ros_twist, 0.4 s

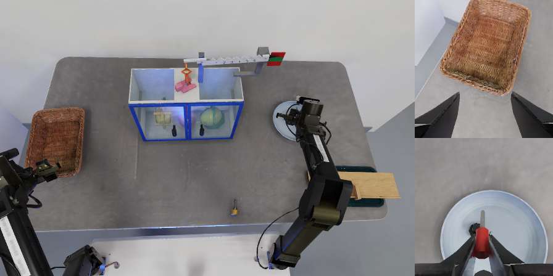R 504 -423 132, 69 -21 -70, -27 -96 3, 12. L 254 435 251, 57 26 -78, 42 -91 0, 53. Camera 7 -18 1002, 42 -6 -91, -3 -100 5

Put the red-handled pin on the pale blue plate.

right_twist: {linear: {x: 0.030, y: -0.104, z: -0.167}, angular: {x: 0.04, y: -0.02, z: -0.12}}
right_gripper: {position: 0.000}
left_twist: {linear: {x: 0.000, y: 0.000, z: 0.000}, angular: {x: 0.00, y: 0.00, z: 0.00}}
left_gripper: {position: 0.053}
